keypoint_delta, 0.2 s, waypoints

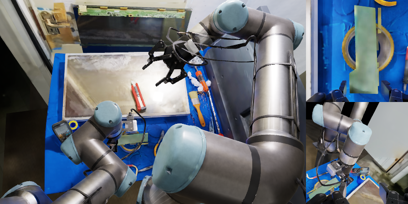R 61 645 374, -73 53 -44, -67 -40 63, 64. L -64 921 229, 0 100 0, 11 0 -99, 64. Camera 975, 9 91 40, 99 -10 0

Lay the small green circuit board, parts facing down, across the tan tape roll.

R500500500503502497497498503 L499469500502501496501500505
